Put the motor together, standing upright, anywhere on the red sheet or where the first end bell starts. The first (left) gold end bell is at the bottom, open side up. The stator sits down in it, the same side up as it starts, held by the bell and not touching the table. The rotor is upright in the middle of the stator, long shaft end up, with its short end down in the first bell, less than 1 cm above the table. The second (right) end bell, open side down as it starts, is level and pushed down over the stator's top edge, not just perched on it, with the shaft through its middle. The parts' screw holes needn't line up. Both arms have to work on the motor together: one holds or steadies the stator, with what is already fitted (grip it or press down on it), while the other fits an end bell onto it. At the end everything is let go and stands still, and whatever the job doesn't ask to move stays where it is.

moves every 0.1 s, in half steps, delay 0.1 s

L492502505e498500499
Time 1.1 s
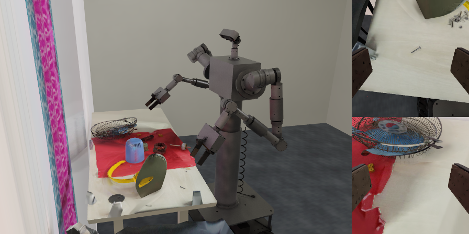C520 R449682794427562472463499593078e587659846 L523682592446582483466498594078e633675624

R501504498 L470510523499502502500e491502497
R501504498 L444518550498506506500e486502493
L420526579499510508500e477504487
L406534606498512510500e468506484
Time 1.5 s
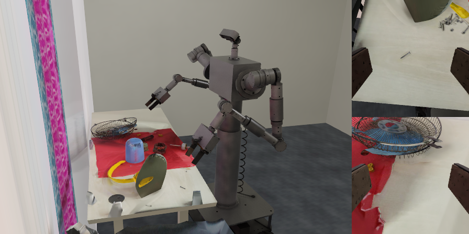C520 R449682794427562472463499593078e587659846 L513685602442580484470497596078e631675622

L401538632496516511500e462506482
L406540657495522513500e459506483
L420542677495526515500e459504485
L440546689495528515500e459504485
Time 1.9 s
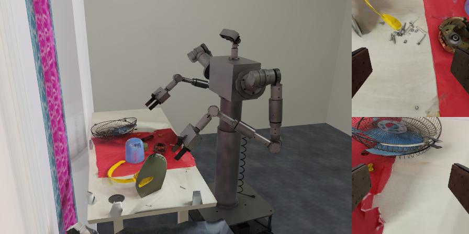C520 R449682794427562472463499593078e587659846 L493696640432573493488498599078e623676618

L462550691495530515500e460502487
L484550684497530514500e465502490
L503548667498530512500e469502493
L515542640498526510500e475500493
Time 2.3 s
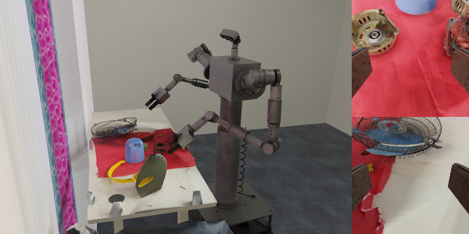C520 R449682794427562472463499593078e587659846 L491707678426567508510499600078e617676616

L518532602499520508500e481500495
L510518559498512506500e488500498
L501506520e494500500
L497498503
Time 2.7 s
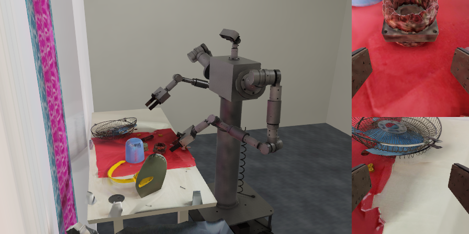C520 R449682794427562472463499593078e587659846 L494711689425565513518500598078e615676616

L494496498
L494496498
L496498499
L496498499
L496498499
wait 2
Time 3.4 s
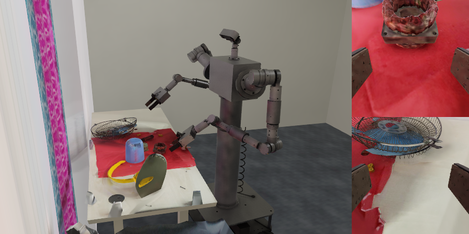C520 R449682794427562472463499593078e587659846 L493710689425564513517500598078e614676616

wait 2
L495502502
L490502503
L489502502
L489502502
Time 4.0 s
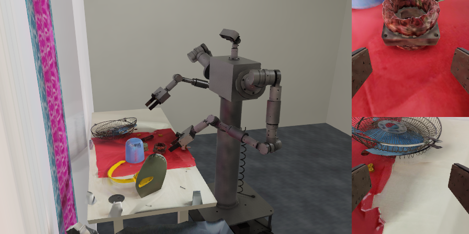C520 R449682794427562472463499593078e587659846 L492711689425564513517501599078e613676616

L490502503
L491502501
L491502501
L493500502
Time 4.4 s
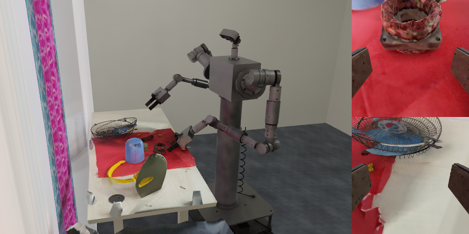C520 R449682794427562472463499593078e587659846 L490711689425564513517501599078e612677616

L493500502
L493502502
L493502502
L495500502
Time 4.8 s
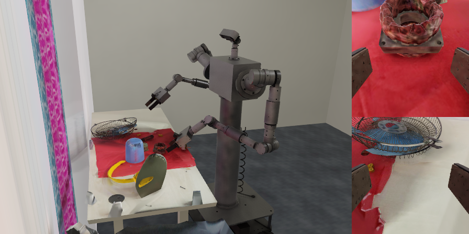C520 R449682794427562472463499593078e587659846 L488712689424564513517501599078e610677617

L494500500
L494502500
L493502502
L493502502
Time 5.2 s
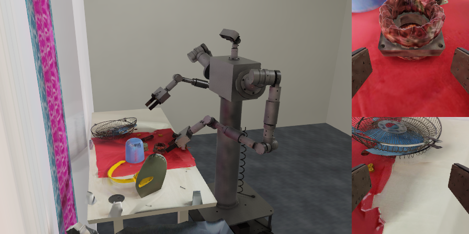C520 R449682794427562472463499593078e587659846 L487712689425564513517501599078e610677617

L493500502
L496500501500498500500
hold
hold
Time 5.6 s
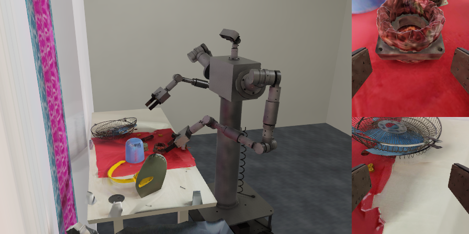C520 R449682794427562472463499593078e587659846 L486712690424564512517500599078e609677618

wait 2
L498504499
L494508500
L494510500
L494508500
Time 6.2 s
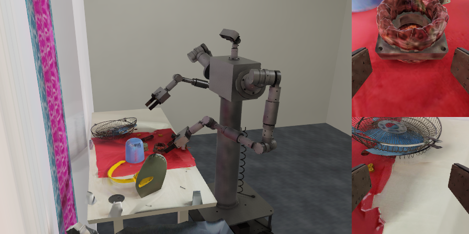C520 R449682794427562472463499593078e587659846 L486714690425564512516501599078e608677618

L491508501
L487510502
L486510503
L486510503
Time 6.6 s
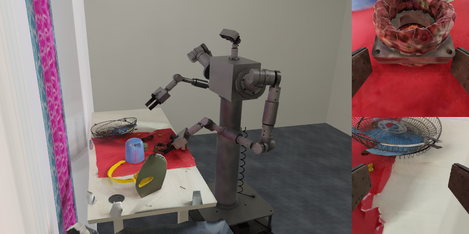C520 R449682794427562472463499593078e587659846 L483716690424564512516501599078e607677618

L493504502500500500460
L498500499500500500460
L500500500500500500460
L500500500500500500460
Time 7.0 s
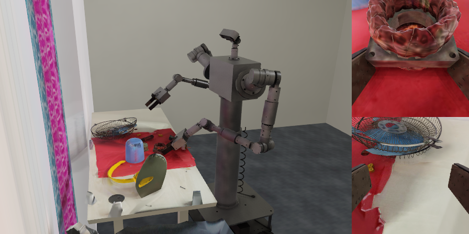C520 R449682794427562472463499593078e587659846 L482716690424564512516501599071e606677619

L500500500500500500460
L500488500
L500476500
L500472500
